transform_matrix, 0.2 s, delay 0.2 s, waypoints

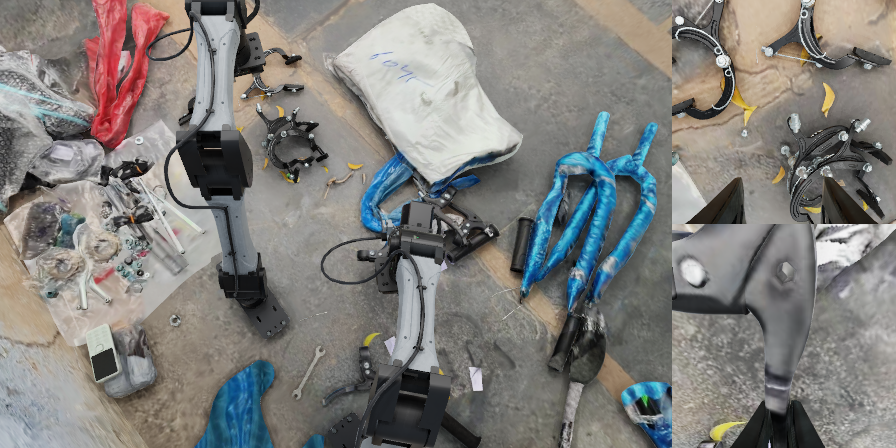R 257 42 83, -6 -3 -100, 87 -50 -4, 11. L 244 564 202, 5 15 -99, 94 -35 0, 39. Camera 67 -7 1068, 16 22 -96, 81 -59 0
right matrix: 0.497 0.865 -0.064 0.257 0.866 -0.500 -0.029 0.042 -0.057 -0.041 -0.998 0.083; gripper: 0.011
left matrix: 0.342 0.938 0.049 0.244 0.927 -0.346 0.146 0.564 0.154 -0.004 -0.988 0.202; gripper: 0.039

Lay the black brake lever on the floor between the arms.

right matrix: 0.432 0.899 -0.077 0.193 0.902 -0.431 0.028 0.033 -0.009 -0.082 -0.997 0.089; gripper: 0.000
left matrix: 0.337 0.940 0.053 0.245 0.929 -0.341 0.145 0.565 0.154 0.000 -0.988 0.202; gripper: 0.040
